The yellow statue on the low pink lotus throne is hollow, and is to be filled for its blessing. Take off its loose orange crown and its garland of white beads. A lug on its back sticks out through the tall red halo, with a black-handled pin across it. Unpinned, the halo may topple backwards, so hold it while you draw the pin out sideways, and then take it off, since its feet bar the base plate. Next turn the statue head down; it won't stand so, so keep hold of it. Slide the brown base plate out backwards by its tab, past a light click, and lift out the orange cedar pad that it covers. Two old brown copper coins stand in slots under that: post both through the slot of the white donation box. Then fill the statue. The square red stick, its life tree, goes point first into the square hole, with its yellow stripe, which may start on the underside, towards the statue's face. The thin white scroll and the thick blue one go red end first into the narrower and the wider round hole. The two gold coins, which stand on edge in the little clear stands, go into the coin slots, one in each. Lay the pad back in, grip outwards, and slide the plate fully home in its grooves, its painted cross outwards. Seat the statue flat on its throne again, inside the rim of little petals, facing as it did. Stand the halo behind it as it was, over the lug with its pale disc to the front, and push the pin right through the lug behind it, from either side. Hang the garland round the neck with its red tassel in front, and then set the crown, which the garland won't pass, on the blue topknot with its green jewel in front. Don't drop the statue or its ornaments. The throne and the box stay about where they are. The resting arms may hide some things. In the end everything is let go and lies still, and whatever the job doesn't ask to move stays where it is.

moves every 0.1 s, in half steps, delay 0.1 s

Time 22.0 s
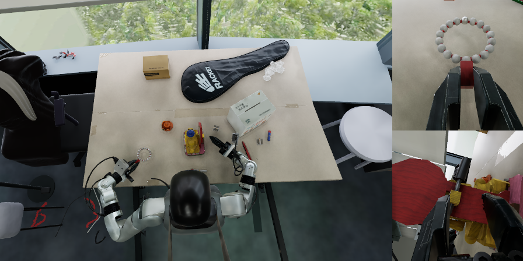C570 R512733330422490562505598521033e548737261 L430751302557546568577501436012e426723231

R482496543470492534500 L501548488494502504490
R477492553468492534500 L503528486494502502490
R475492555470490532500e472484569 L503518488
R480494539479492523500e471488553 L503512488
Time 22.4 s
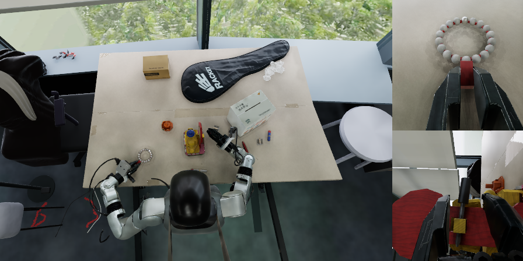C570 R508732340423486562483599501033e545736270 L429755302556547568577501436012e427725232

R491498516489496511500 L503512488
R496502502 L505510488
R494494500 L505510488496502502515
R492492500 L504506492498502502515
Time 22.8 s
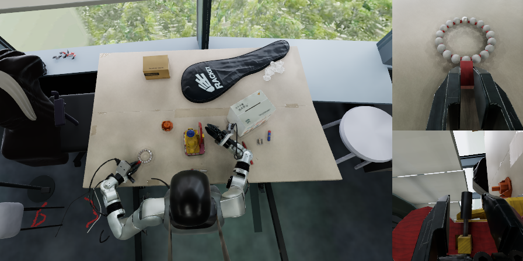C570 R509733341423487563480598497033e542735273 L430756301556548567576501436019e427725231

R492492500 L497492488498500502512
R492492500 L489482481
R494492500e487498509 L483472483
R494492500e485498511 L488474493
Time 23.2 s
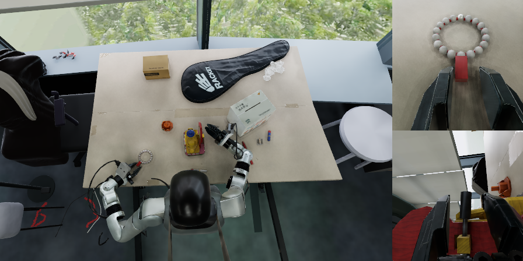C570 R508733341423486562480598497033e542735274 L429755298556550566576501435025e427723230

L490480493
L490482493
L490480493
L490480493
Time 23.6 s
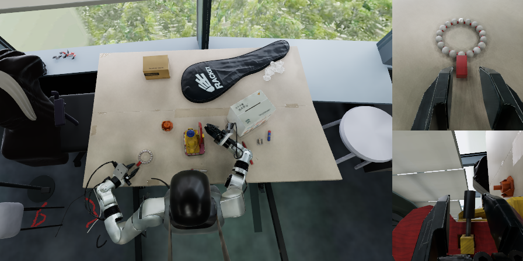C570 R508732341422486562480598498033e541735274 L427752297556549567576501435025e427722228

L490482491
L490482491
L492486496
L494488500
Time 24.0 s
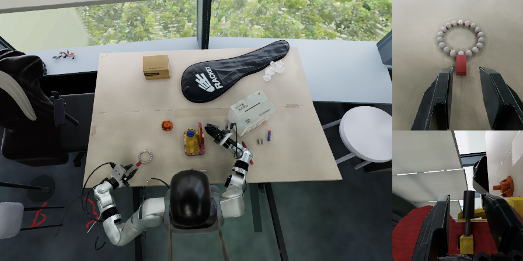C570 R508732341422486562480598498033e540735275 L426750296556549567576501435025e426721228

L496492500
L496494500
L496496500
L496496500
